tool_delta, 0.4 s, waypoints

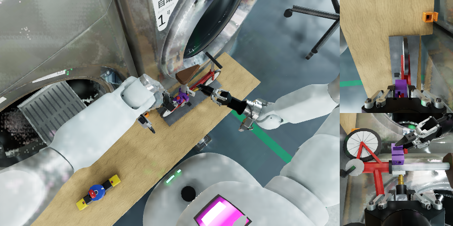R 135 770 360, -89 -5 46, 4 -100 -3, 25. L 23 769 299, 38 88 28, -60 1 80, 25. Camera 1180, 0 95 31, 100 0 0

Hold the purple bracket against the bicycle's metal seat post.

R507496499494502496482 L499500500500499499484
